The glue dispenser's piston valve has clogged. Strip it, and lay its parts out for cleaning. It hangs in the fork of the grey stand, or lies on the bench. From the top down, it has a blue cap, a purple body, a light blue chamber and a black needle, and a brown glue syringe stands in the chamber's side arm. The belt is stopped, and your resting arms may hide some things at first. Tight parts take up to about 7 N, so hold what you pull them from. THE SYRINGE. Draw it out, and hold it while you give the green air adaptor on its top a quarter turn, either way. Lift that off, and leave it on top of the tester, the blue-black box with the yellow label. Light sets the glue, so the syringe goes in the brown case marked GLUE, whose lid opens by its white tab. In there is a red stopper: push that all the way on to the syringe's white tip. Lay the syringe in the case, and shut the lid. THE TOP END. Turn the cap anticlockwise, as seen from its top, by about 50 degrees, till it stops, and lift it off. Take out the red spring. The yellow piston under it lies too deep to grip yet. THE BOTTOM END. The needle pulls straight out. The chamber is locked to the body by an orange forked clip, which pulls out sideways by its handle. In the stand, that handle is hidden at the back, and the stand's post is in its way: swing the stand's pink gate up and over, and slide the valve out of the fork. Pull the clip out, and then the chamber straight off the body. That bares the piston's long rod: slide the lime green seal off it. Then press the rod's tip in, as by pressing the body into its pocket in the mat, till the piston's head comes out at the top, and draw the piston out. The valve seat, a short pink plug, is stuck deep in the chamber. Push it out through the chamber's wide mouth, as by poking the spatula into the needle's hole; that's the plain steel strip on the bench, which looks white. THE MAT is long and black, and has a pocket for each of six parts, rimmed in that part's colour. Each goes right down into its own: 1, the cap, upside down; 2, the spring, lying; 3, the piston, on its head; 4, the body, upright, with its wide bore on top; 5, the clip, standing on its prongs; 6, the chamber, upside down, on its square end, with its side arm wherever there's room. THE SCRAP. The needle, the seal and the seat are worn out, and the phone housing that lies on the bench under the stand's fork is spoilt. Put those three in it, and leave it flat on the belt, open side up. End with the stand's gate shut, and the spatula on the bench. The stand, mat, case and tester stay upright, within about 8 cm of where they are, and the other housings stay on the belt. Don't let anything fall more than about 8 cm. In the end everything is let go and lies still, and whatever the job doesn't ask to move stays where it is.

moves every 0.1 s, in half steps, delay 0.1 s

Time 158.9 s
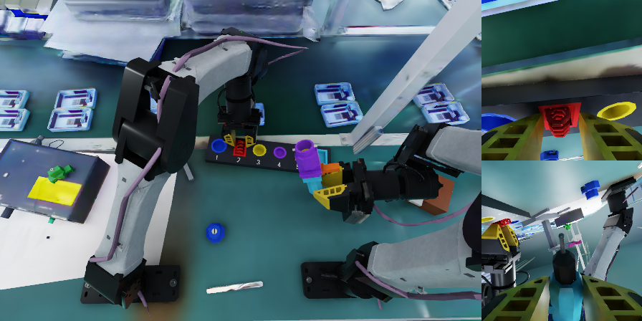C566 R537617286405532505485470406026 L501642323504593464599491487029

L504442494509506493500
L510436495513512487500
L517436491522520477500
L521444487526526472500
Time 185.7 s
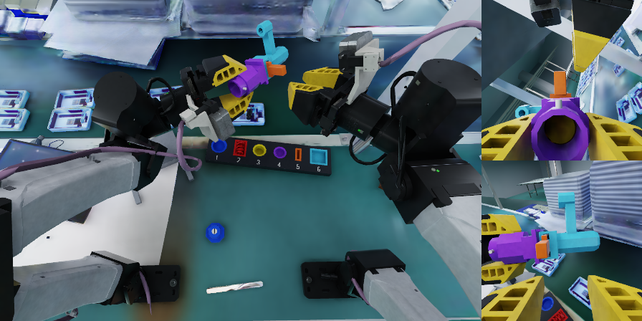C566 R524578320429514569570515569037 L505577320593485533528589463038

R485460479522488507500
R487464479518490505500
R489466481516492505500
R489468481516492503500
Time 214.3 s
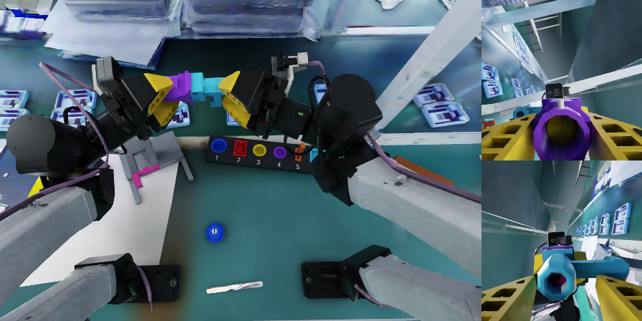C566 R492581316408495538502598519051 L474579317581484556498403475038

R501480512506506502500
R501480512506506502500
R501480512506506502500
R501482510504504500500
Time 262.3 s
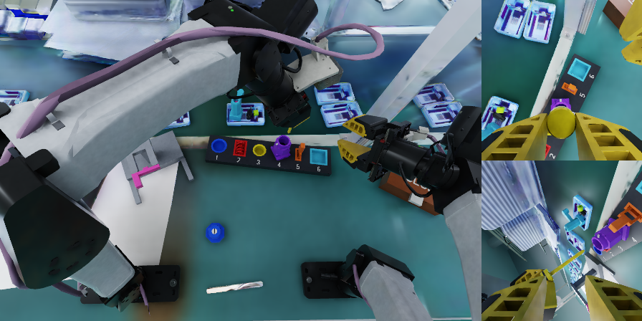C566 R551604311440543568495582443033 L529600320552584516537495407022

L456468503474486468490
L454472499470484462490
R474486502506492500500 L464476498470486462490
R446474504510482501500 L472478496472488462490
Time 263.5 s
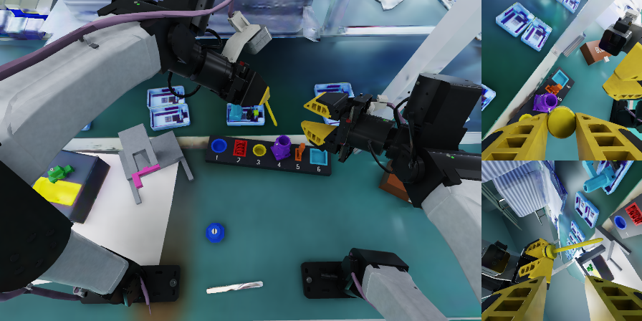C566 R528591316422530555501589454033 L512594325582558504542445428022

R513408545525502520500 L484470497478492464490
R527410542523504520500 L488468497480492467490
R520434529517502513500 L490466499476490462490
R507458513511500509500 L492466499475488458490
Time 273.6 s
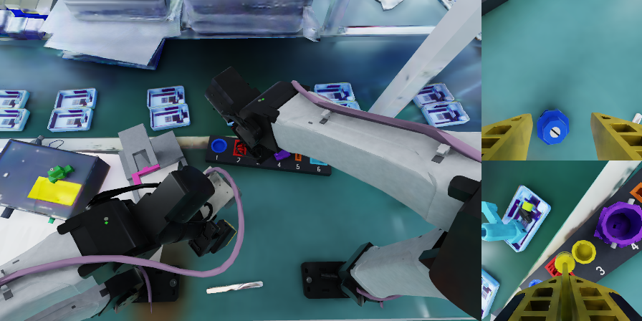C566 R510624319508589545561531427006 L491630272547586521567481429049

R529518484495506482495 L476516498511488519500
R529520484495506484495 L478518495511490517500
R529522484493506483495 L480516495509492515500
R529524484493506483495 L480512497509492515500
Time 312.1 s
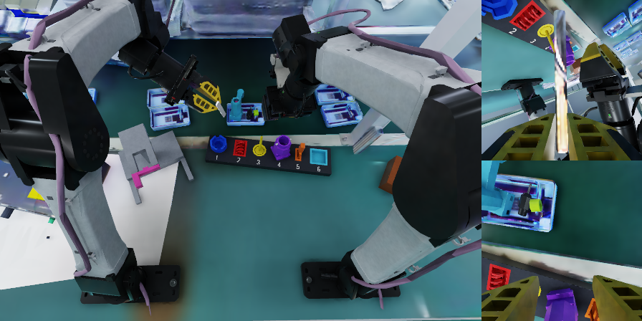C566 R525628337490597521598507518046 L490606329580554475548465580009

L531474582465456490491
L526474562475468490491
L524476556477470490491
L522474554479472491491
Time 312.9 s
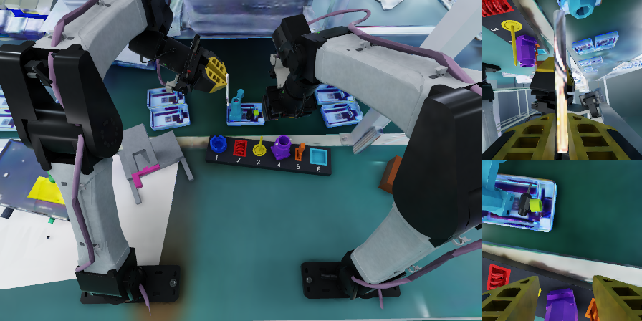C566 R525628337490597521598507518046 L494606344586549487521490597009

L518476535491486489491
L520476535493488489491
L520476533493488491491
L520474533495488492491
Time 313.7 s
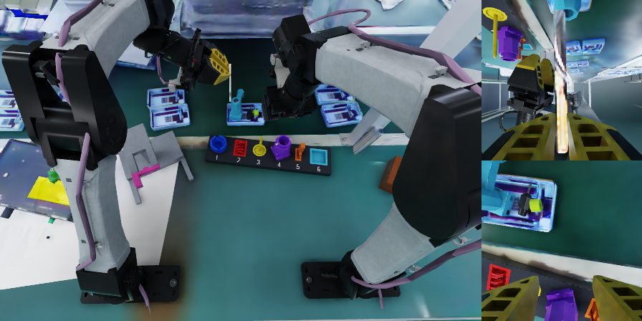C566 R525628337490597521598507518046 L495606350587548492508501600009

L513476511505500490491
L513476511505500490491
L513476511505500490491
L511480511505500492491
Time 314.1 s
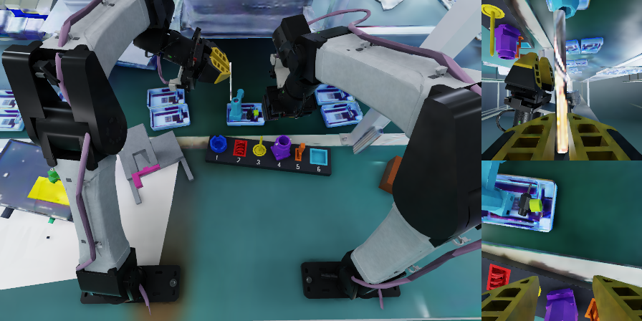C566 R525628337490597521598507518046 L496605351588547493508501600009

L510486507504502494491
L504494502
hold
hold
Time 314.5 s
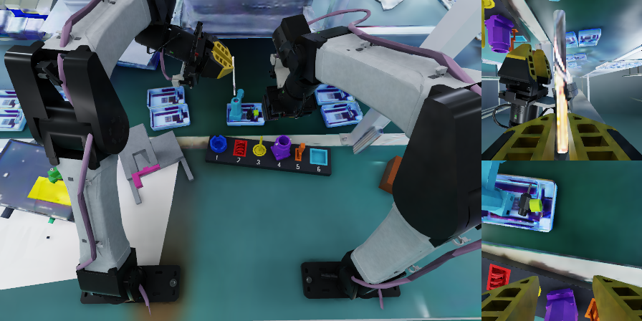C566 R525628337490597521598507518046 L497603352589544493508499600009

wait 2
L500508496
L500514494
L500520494
L500524496
L500520498
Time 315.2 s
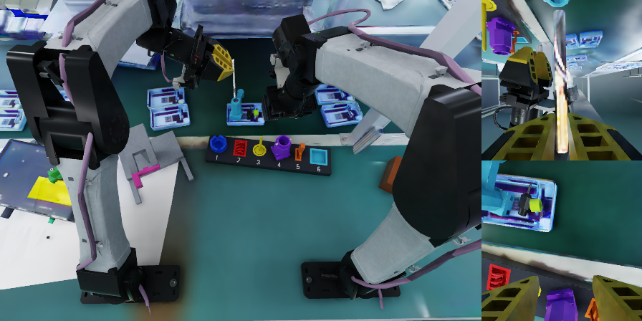C566 R525628337490597521598507518046 L497605352589544493508500600009

L500520500
L500522498
L500522498
L500518498
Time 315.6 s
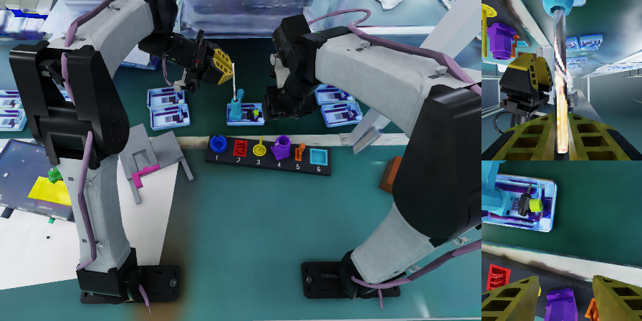C566 R525628337490597521598507518046 L497607352589544493508500600009

L500510500
L500506500
L500506498
L500506498
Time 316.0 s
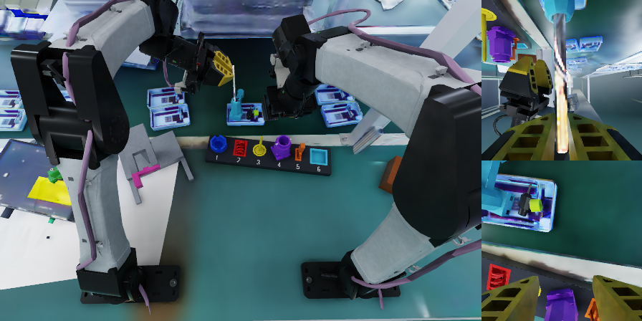C566 R525628337490597521598507518046 L497609352589544493508499600009

L500506498
L500504498
hold
hold
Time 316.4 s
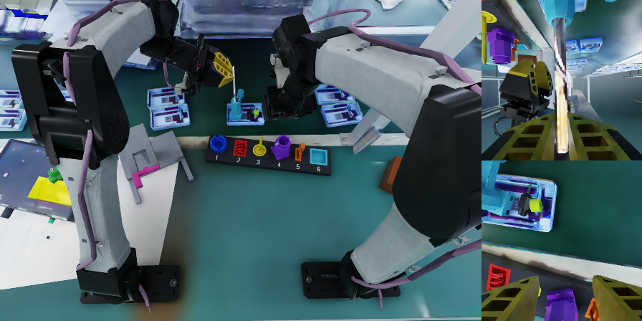C566 R525628337490597521598507518046 L497609352589544493508499600009

hold
L500496498
L500496498
L500496498
L500494500
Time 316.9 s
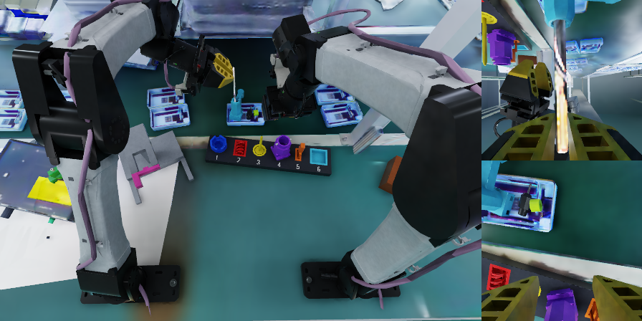C566 R525628337490597521598507518046 L497610352589544492509500600009

L500494500
L500494500
L500494500
L500494500
L500494500
L498494500
L498494500
L500496500
L500496500
L500496500
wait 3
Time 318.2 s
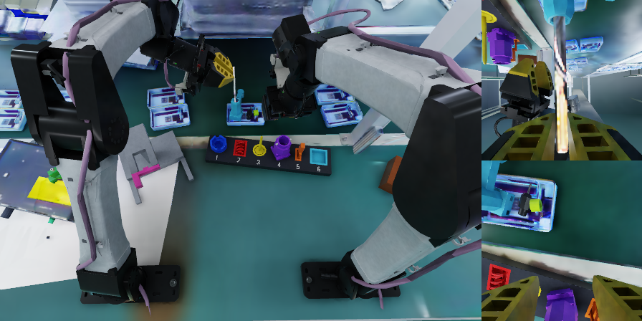C566 R525628337490597521598507518046 L497609351589544493509499600009

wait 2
L500508500500500502491
L500516500498500504491
L502524500498498506491
L502528500495498508491
L500526500495498508491
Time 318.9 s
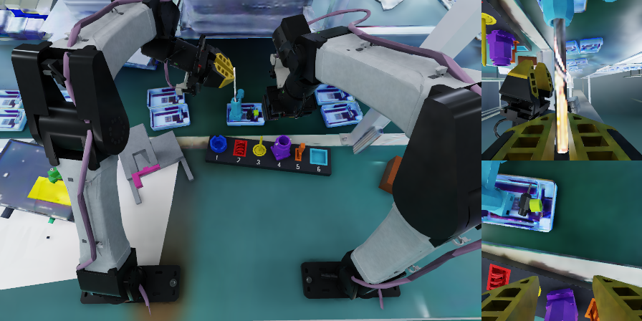C566 R525628337490597521598507518046 L498611351589545493509499600009

L500524502495498510491
L500528502495498510491
L500532502495498512491
L498534502493498512491
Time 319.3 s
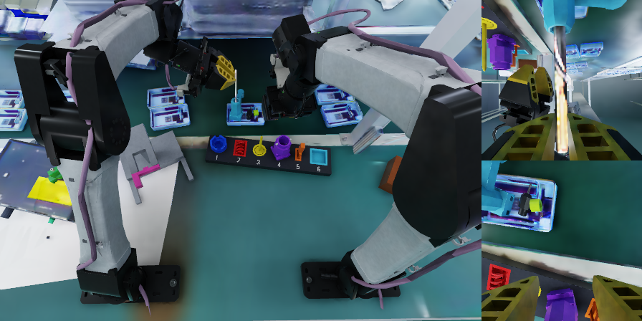C566 R525628337490597521598507518046 L498612351588547493509499600009

L496532502493498510491
L496528502494498506491
L496524502494498504491
L498524502494498504491
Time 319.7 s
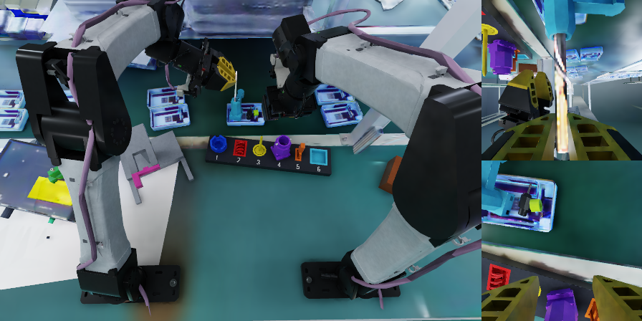C566 R525628337490597521598507518046 L498613351587549493509499600009

L498524500494498504491
L498524500494498504491
L498522500494500504491
L498516502
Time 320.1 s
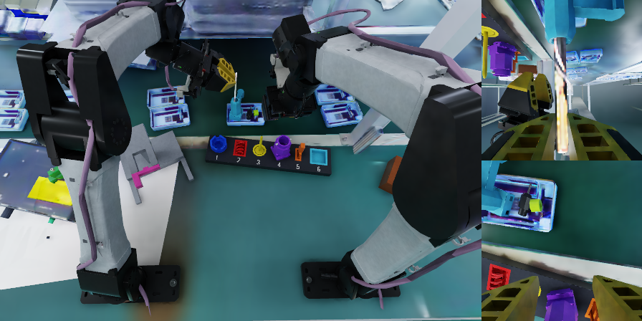C566 R525628337490597521598507518046 L498614351586550493508500600009

L498514502
L500512502
L500506500
hold
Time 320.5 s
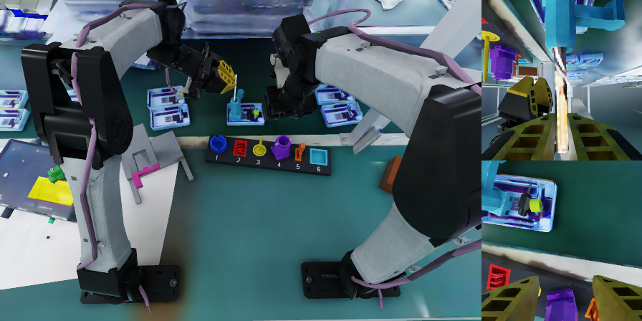C566 R525628337490597521598507518046 L498616352586551492508502600009

hold
hold
hold
hold
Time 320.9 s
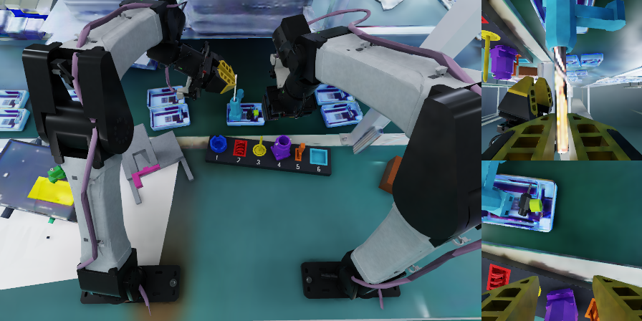C566 R525628337490597521598507518046 L498616352586551492508502600009

hold
L500494500
L502486500
L502478500
L502474500
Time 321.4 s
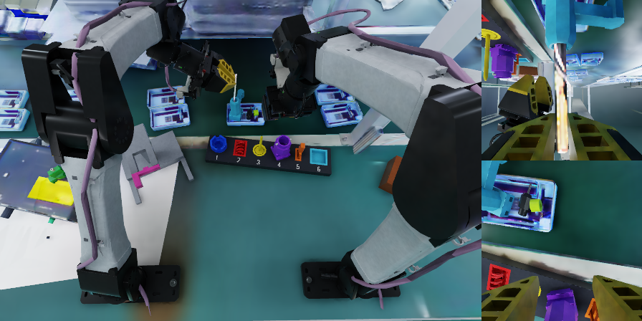C566 R525628337490597521598507518046 L498615352586551492508502600009

L502470498
L502468498
L504466498
L504464496
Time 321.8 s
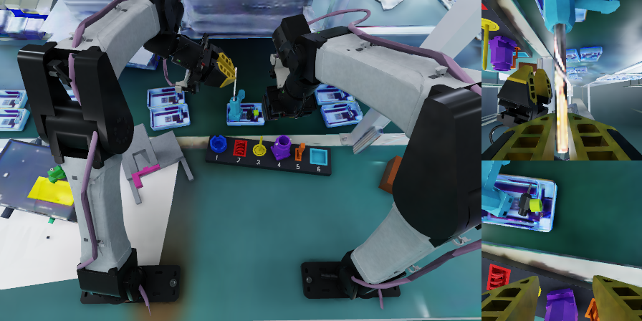C566 R525628337490597521598507518046 L498609352586551492509501600009

L504462496
L504462494
L504474494
L502488494
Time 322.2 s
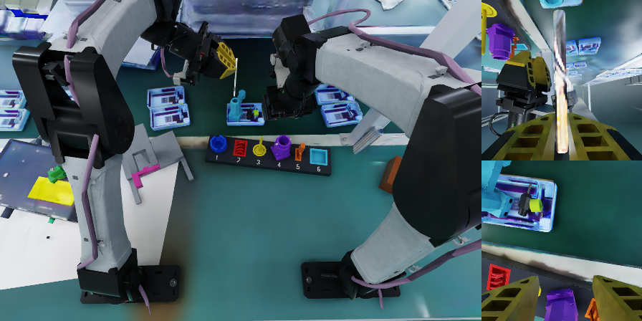C566 R525628337490597521598507518046 L499603352586551493509499600009

L502500494494498500491
hold
hold
hold
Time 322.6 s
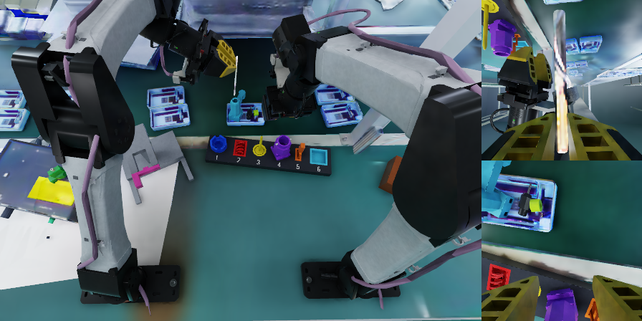C566 R525628337490597521598507518046 L499602352586551492509501600009

L510498473508508505491
L518496445519520509491
L521486421533528514491
L524462413547534515491
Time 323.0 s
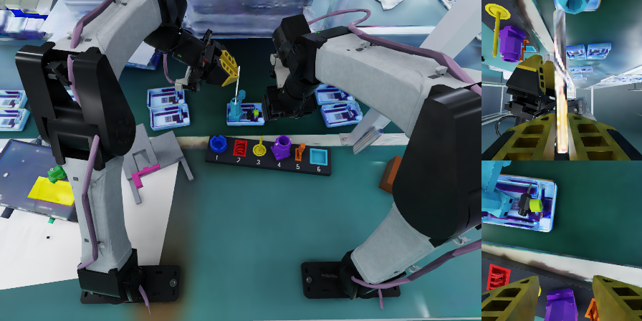C566 R525628337490597521598507518046 L501608345583554485515504599009

L520452415555536516491
L517460421555536516491
L507478450541526511491
L505490450539526513491
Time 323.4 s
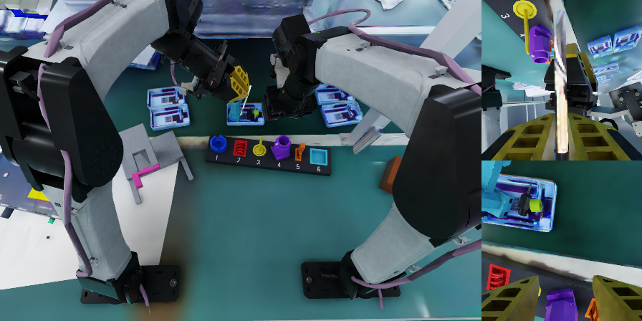C566 R525628337490597521598507518046 L505602331577562483531488594009

L508496444539528513491
L503494454533522510491
L508484446539526511491
L510484443543528511491
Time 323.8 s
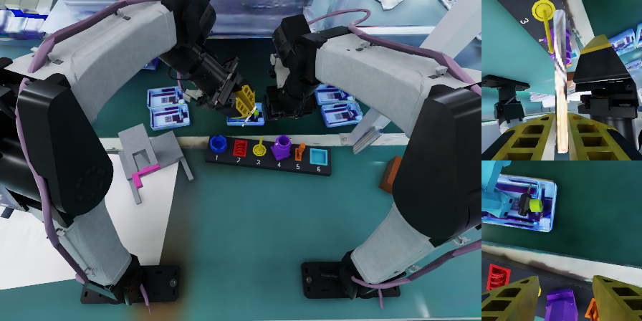C566 R525628337490597521598507518046 L507604322570568480544481588009

L503490454535522510491
L507490448537526511491
L506496446541528511491
L501500458535522510491
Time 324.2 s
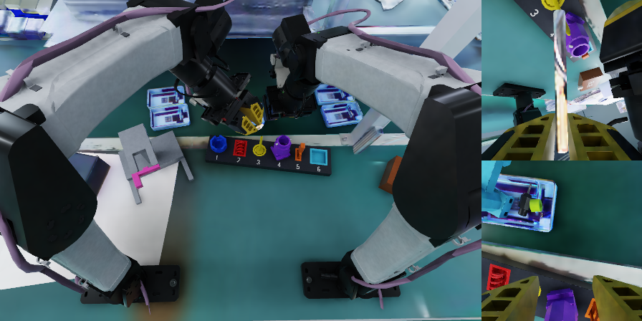C566 R525628337490597521598507518046 L509605310563576480557473577009

L503498452537526511491
L505500452542528509491
L500504464534522508491
L503504456538524509491
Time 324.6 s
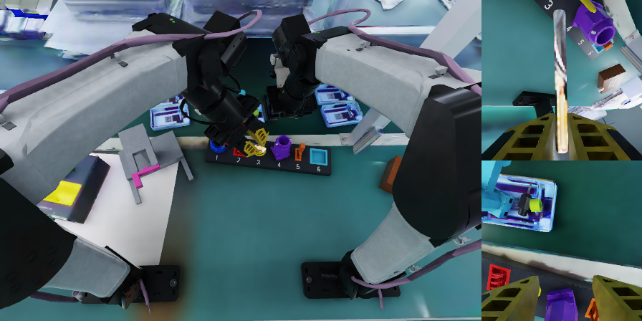C566 R525628337490597521598507518046 L511606301556581481568469567009

L503506454542528509491
L498506466536520506491
L501504462538524507491
L503510460542526507491
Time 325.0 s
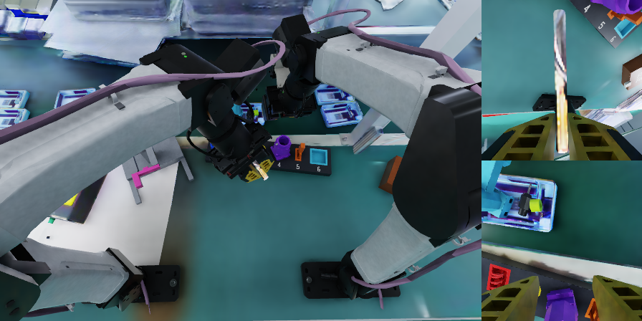C566 R525628337490597521598507518046 L512609289548586483578466552009

L500520448545532511491
L500522440545536511491
R471494510500496498500 L499518458544532507491
R445490520500492496500 L498518474542526505491
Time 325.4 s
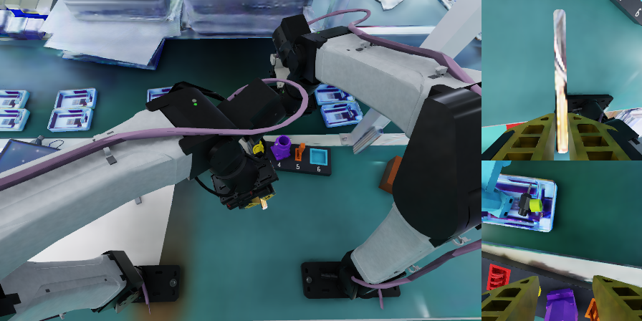C566 R525628337489597521598507518046 L511614278540591487588466533009

R420486531498488496500 L497516482540524503491
R445502518494492496500 L500506496532516500491
R457516515493492491500 L500504496532516498491
R459520513493490487500 L501508492534518498491
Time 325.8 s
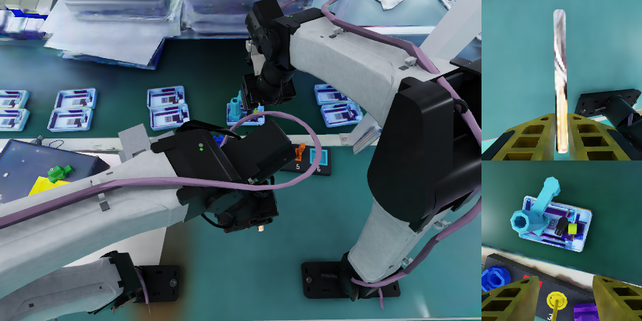C566 R511623342486596523596507527046 L510618270534594493593467517009

R444514526497486486500 L497514484534522500491
R432520531501480488500 L495516478534526500491
R432528531501476488500 L497516484536524500491
R442534532501474486500 L497516486536524500491
